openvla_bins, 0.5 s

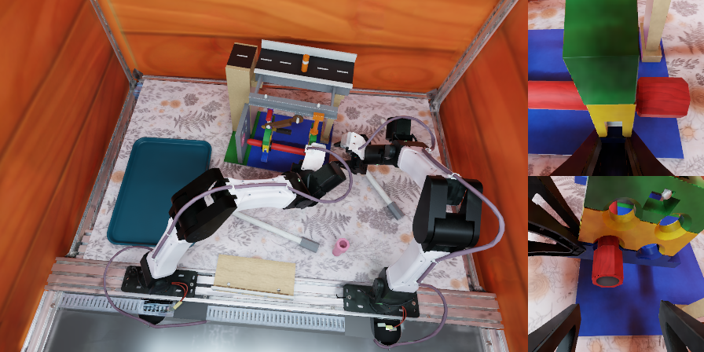R 219 -66 967, -80 -5 59, 23 -95 22, 56. L 134 -39 975, 11 -48 87, 98 18 -3, 18. Camera 940, 2 -47 -88

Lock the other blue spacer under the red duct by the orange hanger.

128 128 128 128 128 128 157 128 127 124 125 128 129 0
